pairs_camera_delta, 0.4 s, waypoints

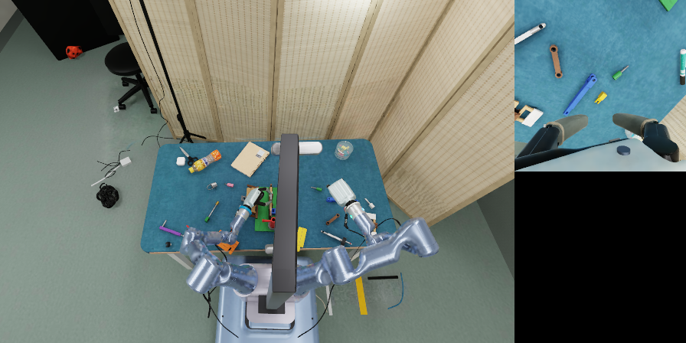R 358 103 1240, 5 18 98, -56 -81 18, 26, tips -6 72 133, -4 122 140, -12 86 85, -30 86 81, -49 91 78. L 71 140 1409, 95 14 26, 2 -92 40, 30, tips -8 70 134, -6 123 142, 5 86 85, 23 87 81, 41 93 78. Camera 1403, -1 -49 -87

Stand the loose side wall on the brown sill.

R: position x=+0 y=+0 z=+0 grip=+4 thumb thumb_x=+0 thumb_y=+0 thumb_z=+0 index index_x=+0 index_y=-1 index_z=+0 ring ring_x=+0 ring_y=+0 ring_z=+0 | L: position x=+0 y=+4 z=+3 rotation rx=-0.6 ry=-0.1 rz=+0.1 grip=-30 thumb thumb_x=+0 thumb_y=-1 thumb_z=+0 index index_x=+0 index_y=+0 index_z=+0 middle middle_x=+0 middle_y=+0 middle_z=+0
